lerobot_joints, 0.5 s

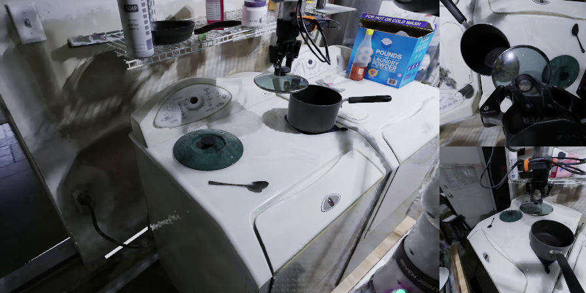R joints -5 17 -14 -92 4 106 -24, 607 -190 222, -3 2 -100, -7 100 3, 54. Camera 0 525 561, 65 -48 -58, -59 -80 0
{"j1.pos": -5.4, "j2.pos": 16.6, "j3.pos": -14.1, "j4.pos": -92.0, "j5.pos": 4.1, "j6.pos": 106.2, "j7.pos": -23.7, "grip.pos": 62}

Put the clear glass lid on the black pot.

{"j1.pos": -8.9, "j2.pos": 12.9, "j3.pos": -16.1, "j4.pos": -96.9, "j5.pos": 3.3, "j6.pos": 109.2, "j7.pos": -30.6, "grip.pos": 16}
